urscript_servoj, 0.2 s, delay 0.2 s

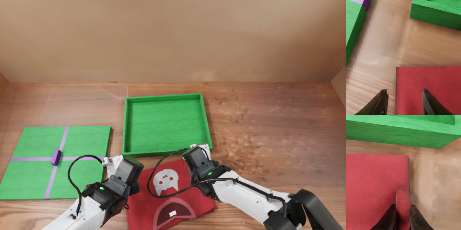R joints 34 97 46 -15 21 20, 322 -110 28, 49 -9 -86, 11 -98 17, 11. L joints -31 77 37 -28 -22 -44, 267 171 69, 48 13 -87, 33 -94 3, 33. Camera 62 5 783, 55 0 -83, -1 -100 0
servoj([0.5990, 1.7000, 0.8085, -0.2698, 0.3589, 0.3433]) # right
rq_move(225) # right
servoj([-0.5346, 1.3472, 0.6429, -0.4909, -0.3768, -0.7719]) # left
rq_move(168) # left

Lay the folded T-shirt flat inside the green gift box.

servoj([0.5990, 1.7000, 0.8085, -0.2698, 0.3571, 0.3433]) # right
rq_move(255) # right
servoj([-0.5297, 1.4701, 0.5316, -0.2778, -0.3734, -0.7507]) # left
rq_move(166) # left
